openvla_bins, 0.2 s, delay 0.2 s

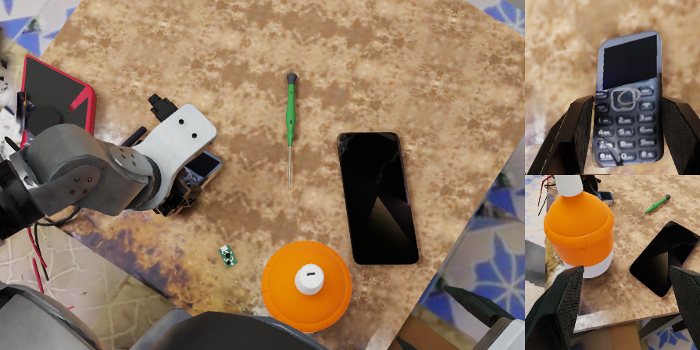R 153 134 597, -64 -49 59, 71 -67 21, 60. L -93 2 768, 27 0 96, 69 70 -19, 45. Camera 754, 0 -28 -96

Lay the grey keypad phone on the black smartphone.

128 128 128 128 128 128 185 154 121 120 129 133 137 0
